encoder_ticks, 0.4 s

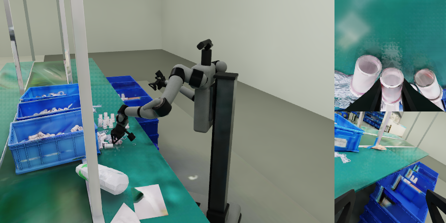R joints 20 21 20 -136 -3 26 -3, 561 -367 251, 97 -25 -1, -22 -88 42, 90. L joints -16 59 -25 -104 -91 -46 -37, 513 297 24, 40 4 -92, -10 99 0, 23. Torso joints 646. Base. Camera -439 1703 833, 37 -87 -34, -92 -39 0
2271,2290,2275,506,2009,2341,2018,90,1868,2719,1760,860,1014,1525,1628,23,646,0,0,2048

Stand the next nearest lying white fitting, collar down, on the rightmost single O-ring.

2271,2290,2275,506,2009,2341,2018,89,1829,2731,1790,911,1275,1511,1547,0,646,0,0,2048
